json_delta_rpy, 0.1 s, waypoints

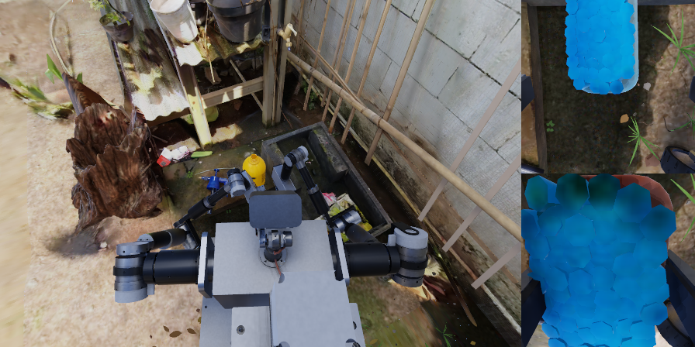R 415 -76 254, -3 8 -100, -93 -36 0, 48. L 375 24 311, 11 -31 -94, -94 -34 1, 82. Camera -198 40 1450, 53 -2 -85, -4 -100 0

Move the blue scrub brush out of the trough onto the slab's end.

{"right": {"position": {"x": 1.0, "y": -1.0, "z": -0.2}, "rotation": {"roll": -0.1, "pitch": 0.0, "yaw": -0.1}, "grip": 0.06}, "left": {"position": {"x": -0.9, "y": -1.6, "z": 0.8}, "rotation": {"roll": -0.2, "pitch": -0.1, "yaw": -0.1}}}
